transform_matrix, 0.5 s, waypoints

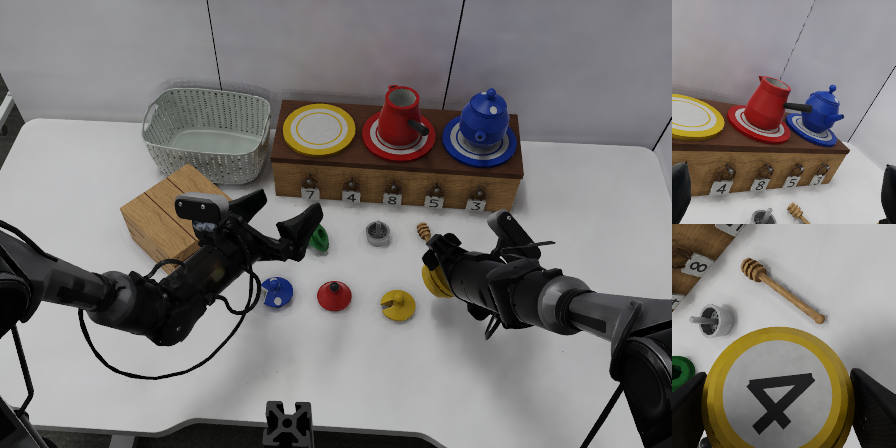R 327 -176 104, 61 23 -76, -42 -71 -56, 72. L 337 57 213, 83 -55 -6, -49 -78 39, 99. Camera -205 -59 891, 61 5 -79, 9 -100 0
right matrix: 0.668 -0.421 0.613 0.327 -0.661 -0.714 0.229 -0.176 0.342 -0.559 -0.756 0.104; gripper: 0.072
left matrix: 0.263 -0.487 0.833 0.337 0.295 -0.781 -0.550 0.057 0.919 0.390 -0.061 0.213; gripper: 0.099

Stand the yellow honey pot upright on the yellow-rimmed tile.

right matrix: 0.624 -0.648 0.436 0.301 -0.710 -0.239 0.663 -0.099 -0.326 -0.723 -0.609 0.173; gripper: 0.030
left matrix: 0.266 -0.484 0.833 0.337 0.294 -0.783 -0.549 0.057 0.918 0.391 -0.066 0.213; gripper: 0.100
